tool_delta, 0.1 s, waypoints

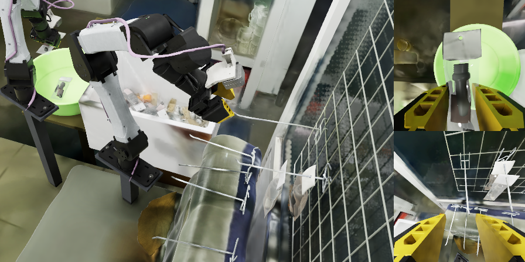R 139 569 565, 83 56 -2, -7 7 -100, 51. L -506 995 1266, 0 92 40, 97 9 -21, 35. Camera 1300, 9 76 64, 99 -12 0

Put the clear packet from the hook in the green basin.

R515512505496506495499 L498485510506497494494
